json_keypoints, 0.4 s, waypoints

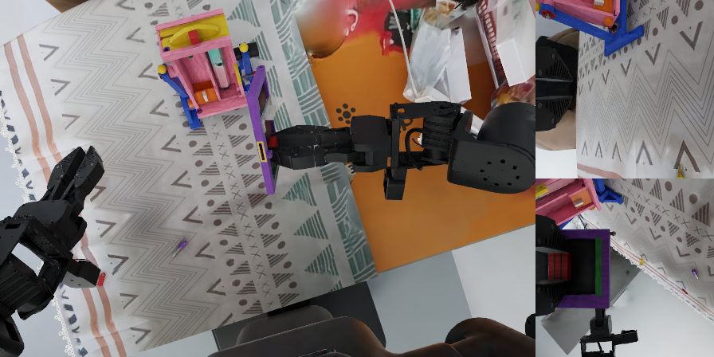R 311 -91 218, 27 94 -22, -58 34 74, 32. L 400 232 187, 69 -27 -67, 23 96 -14, 18. Camera 271 -55 808, -1 -1 -100, -31 -95 1
{"right": {"points": [278.5, -203.8, 244.7, 326.1, -100.4, 198.9, 295.9, -82.6, 237.0]}, "left": {"points": [316.8, 263.7, 267.8, 404.2, 250.2, 184.6, 395.4, 213.4, 190.1]}}

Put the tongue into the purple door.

{"right": {"points": [278.3, -203.8, 244.6, 316.9, -94.9, 210.6, 305.1, -88.0, 225.4]}, "left": {"points": [227.5, 328.0, 226.8, 286.5, 324.9, 119.6, 266.4, 280.6, 120.8]}}
